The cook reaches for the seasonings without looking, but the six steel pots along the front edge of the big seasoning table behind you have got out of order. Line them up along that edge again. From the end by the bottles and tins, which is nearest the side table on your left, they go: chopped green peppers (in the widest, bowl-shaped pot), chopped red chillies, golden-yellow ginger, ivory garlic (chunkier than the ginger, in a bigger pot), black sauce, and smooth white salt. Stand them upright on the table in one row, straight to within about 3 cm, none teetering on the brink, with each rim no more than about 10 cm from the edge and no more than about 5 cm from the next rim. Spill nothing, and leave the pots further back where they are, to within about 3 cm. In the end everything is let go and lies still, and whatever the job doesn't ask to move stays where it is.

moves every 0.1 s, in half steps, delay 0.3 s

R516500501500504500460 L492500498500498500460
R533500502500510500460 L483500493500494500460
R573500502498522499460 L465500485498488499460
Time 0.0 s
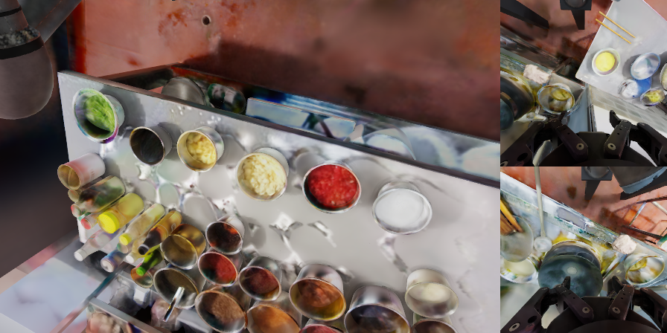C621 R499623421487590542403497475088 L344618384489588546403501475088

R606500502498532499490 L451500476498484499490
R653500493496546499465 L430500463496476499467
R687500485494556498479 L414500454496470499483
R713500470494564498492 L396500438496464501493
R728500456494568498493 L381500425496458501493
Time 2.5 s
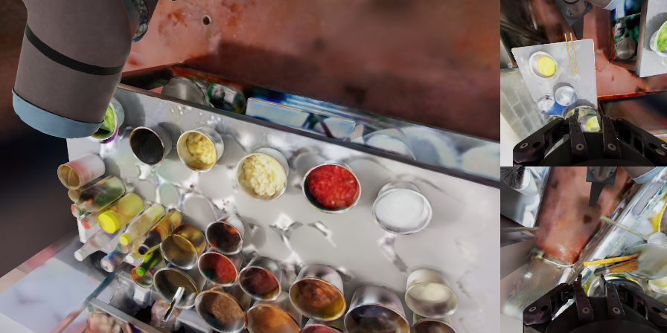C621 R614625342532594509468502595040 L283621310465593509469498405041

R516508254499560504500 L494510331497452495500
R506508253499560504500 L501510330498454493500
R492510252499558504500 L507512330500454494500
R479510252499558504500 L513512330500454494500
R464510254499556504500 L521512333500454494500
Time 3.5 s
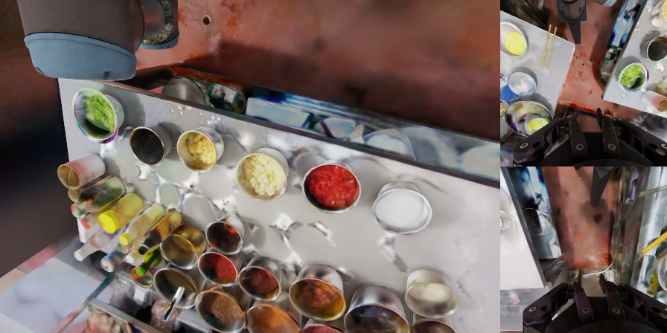C621 R617628269526596489529503596040 L282624260471595491518496402041

R394512276501550504500 L562514343502458494500
R384512281501550504500 L567516345502458494500
R374512287501548504500 L575516347501458496500
R364512292501548504500 L578516351501458496500
R355512300501546504500 L585516355501458496500
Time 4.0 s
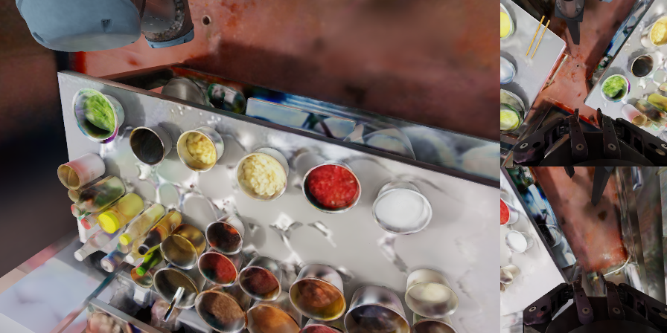C621 R607630238521596483551504586040 L288626238475596485538496408041

R347512307501546503500 L590518359501460496500
R336514315501546503500 L596518360501460496500
R330514321501546503500 L601518364501460496500
R320514331503544503500 L606518368501460496500
R314514337503544503500 L609518373503460497500
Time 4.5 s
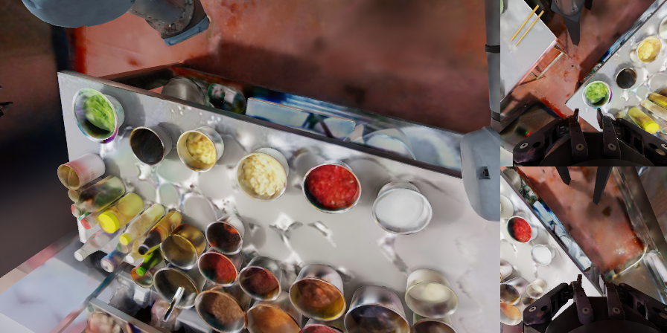C621 R585632203513597479572505569040 L301629213482597481559495419041

R307514347503542503500 L616520377503462497500
R301514354503542503500 L619520382503462497500
R296514363503540503500 L623520388503462497500
R289514369501540503500 L626520391503464497500
R286514381501540503500 L621520402503466497500
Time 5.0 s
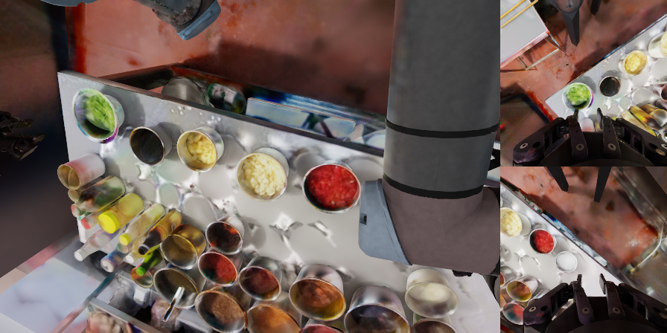C621 R561633180508597478585505552040 L315632195488597479573494431041

R283516390501540503500 L616518411503468497500
R297514405501536503500 L603516425503472497500
R309514419504532501500 L591514436503476499500
R345512439502526501500 L574510452501482498500
R376508453502520501500 L558508462501486498500
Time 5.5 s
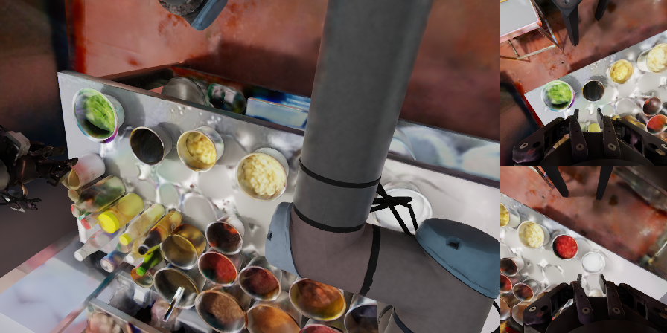C621 R530635160502598478594506533040 L333635179494598479584494446041

R417506470502514501500 L537504474500490500500
R449504482502508501500 L524502484500494500500
R473502492 L513500492
R487502496 L506500495
R492502498
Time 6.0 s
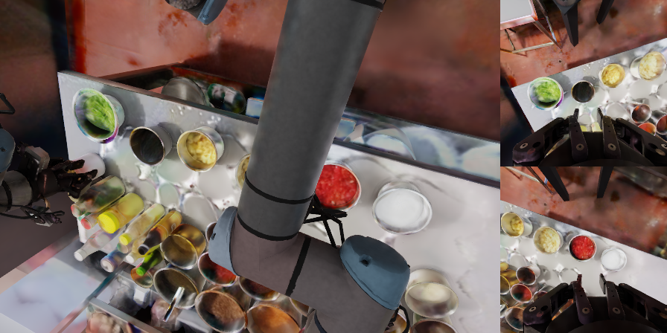C621 R505637149498598479598506519040 L346637170497598480589494456041

R496502499
hold
hold
hold
hold
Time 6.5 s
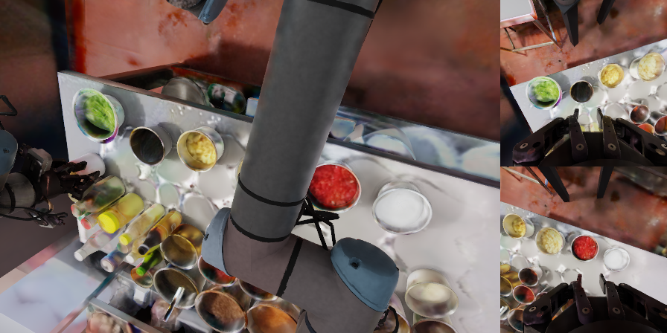C621 R503637149497598480598506518040 L347637170497598480590494457041

R511510504499494504490 L497514503499508496492
R520518508498490506490 L495528509498514493492
R545542518494478513490 L489562522494532486492
R567558527492466520490 L484590533492546479490
R587578536489456528500 L479616542487560473500
R602592542490448532500 L475634547487570469500
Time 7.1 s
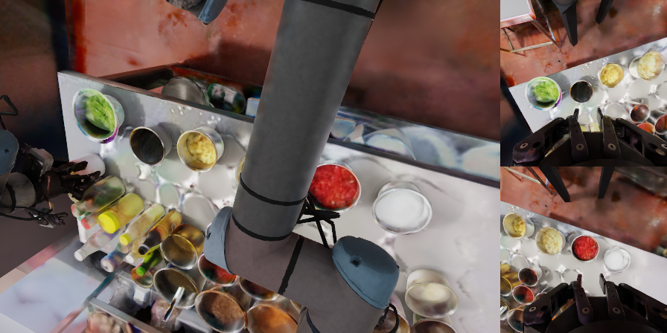C621 R503639149497598480598507519036 L347639170498598479589492455037

R611600547489444536500 L472644550485576466500
R617606549489442536500 L471650552484580464500
R618608552486440538500 L471654554484582464500
R620610552486440538500 L470654556484582464500
R620610552486440538500 L475656547485576466500
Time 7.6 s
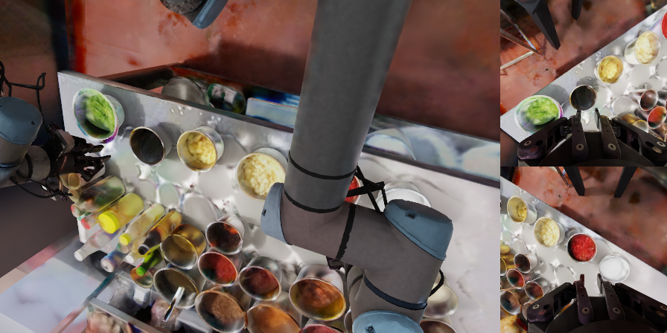C621 R514649153489596474591520537030 L344654175503597474572480434030

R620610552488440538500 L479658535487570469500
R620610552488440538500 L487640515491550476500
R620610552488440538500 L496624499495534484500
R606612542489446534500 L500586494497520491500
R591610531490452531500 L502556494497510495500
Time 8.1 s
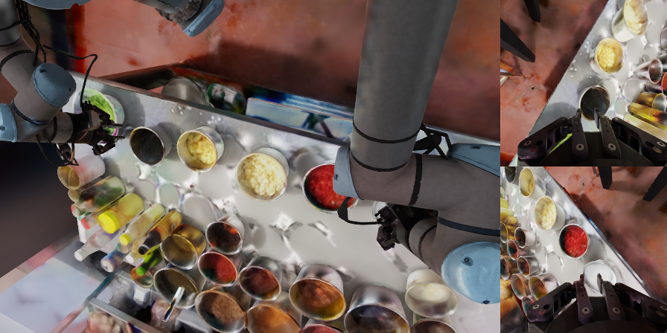C621 R533667161480590462567541562030 L339679182508593463531463413030

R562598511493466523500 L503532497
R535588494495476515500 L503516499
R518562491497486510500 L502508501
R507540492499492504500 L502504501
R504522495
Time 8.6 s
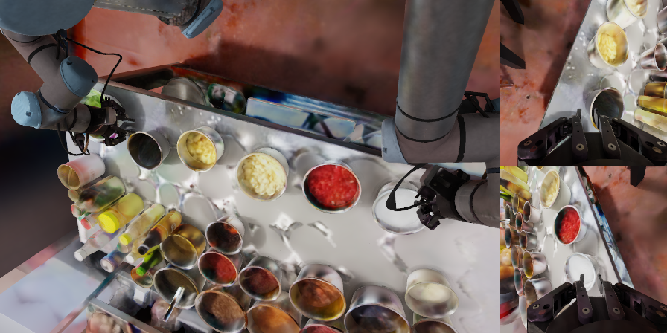C621 R548684166476584451540554574030 L338691182508591460519459411030

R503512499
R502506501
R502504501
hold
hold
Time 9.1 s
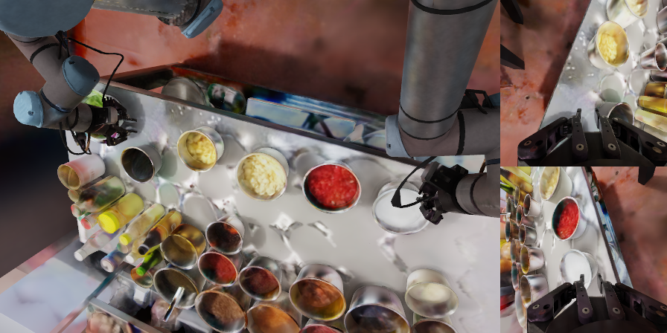C621 R549690164476583450535556575030 L339692182508591460519459411030

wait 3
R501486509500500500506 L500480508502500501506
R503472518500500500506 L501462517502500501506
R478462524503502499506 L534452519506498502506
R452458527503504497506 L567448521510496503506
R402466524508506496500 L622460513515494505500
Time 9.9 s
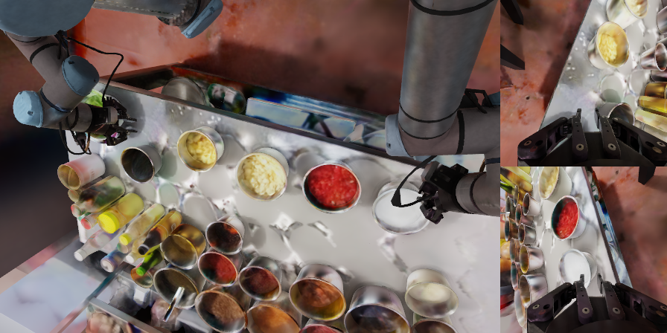C621 R549690164477583450535555575030 L339692182509591460518459411030

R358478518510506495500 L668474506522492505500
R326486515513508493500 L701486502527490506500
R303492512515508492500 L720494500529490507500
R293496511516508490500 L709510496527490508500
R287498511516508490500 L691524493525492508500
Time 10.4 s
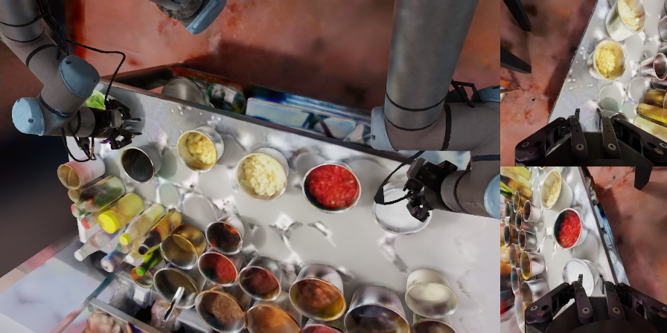C621 R539685168477585453538553576036 L351685184508594466521465409036

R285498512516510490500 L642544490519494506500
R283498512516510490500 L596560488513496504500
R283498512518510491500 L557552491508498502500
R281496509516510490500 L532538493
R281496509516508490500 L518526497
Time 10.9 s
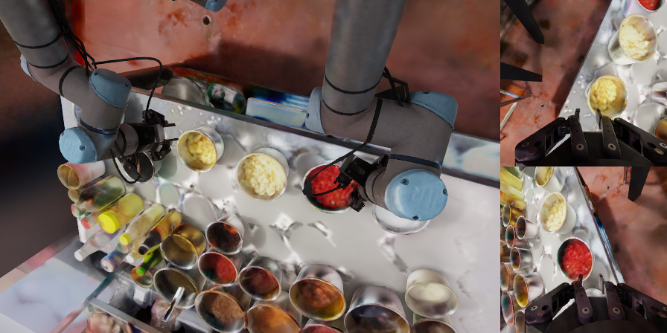C621 R509685169479590461543544579036 L380688183506598480526479406036

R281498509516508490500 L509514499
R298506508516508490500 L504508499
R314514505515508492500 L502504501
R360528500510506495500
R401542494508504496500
